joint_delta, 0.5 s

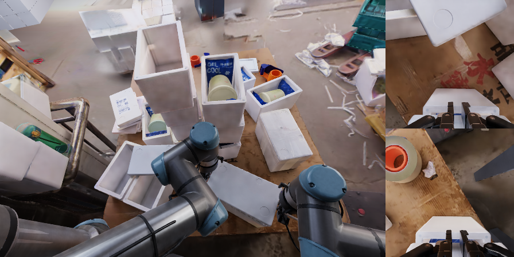R joints 90 -100 133 -123 -90 -74, 356 -171 215, 0 0 -100, -96 27 0, 15. L joints 47 -86 120 -123 -90 63, 424 98 213, 0 1 -100, 96 -26 0, 15. Camera 203 22 919, 50 23 -84, 23 -96 -12

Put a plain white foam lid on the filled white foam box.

R495527519455508503499 L500531501474499508499
